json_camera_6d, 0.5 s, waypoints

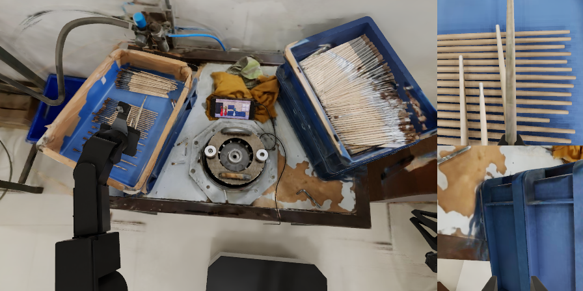R 458 166 602, -43 -34 84, -15 -89 -43, 19. L -256 -44 767, 9 -34 93, 95 32 3, 3. Base. Camera 886, 1 -29 -96
{"right": {"position": [0.458, 0.166, 0.602], "rotation": [-0.890, 0.311, -0.333, -0.148, -0.889, -0.432], "gripper": 0.019}, "left": {"position": [-0.256, -0.044, 0.767], "rotation": [0.304, -0.884, -0.356, 0.948, 0.317, 0.025], "gripper": 0.003}, "base": [0.000, 0.000, 0.000]}

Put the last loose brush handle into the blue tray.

{"right": {"position": [0.458, 0.166, 0.602], "rotation": [-0.890, 0.311, -0.333, -0.148, -0.889, -0.433], "gripper": 0.020}, "left": {"position": [-0.256, -0.044, 0.767], "rotation": [0.305, -0.883, -0.356, 0.948, 0.318, 0.025], "gripper": 0.013}, "base": [0.000, 0.000, 0.000]}
